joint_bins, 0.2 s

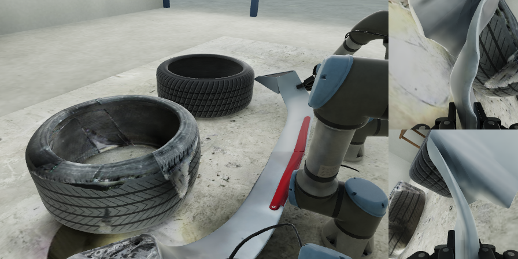R joints -156 -109 -118 -70 160 -60, 294 -640 155, 81 51 -31, 5 -58 -81, 19. L joints 0 -107 -102 -109 42 87, 331 680 190, 76 -49 -44, 2 -65 76, 23. Camera 201 1022 788, 37 -78 -51, -90 -43 0

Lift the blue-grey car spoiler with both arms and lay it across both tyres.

128 125 133 126 128 128 0 130 125 133 125 130 130 0
